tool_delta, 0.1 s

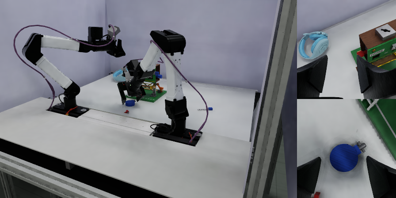R -104 485 1248, -38 70 61, 85 2 52, 87. L -162 236 1408, 69 7 72, 69 22 -69, 55. Camera 513, 0 36 93, 100 0 0

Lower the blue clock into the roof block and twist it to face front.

R496501507499499501501 L500500500500500500501
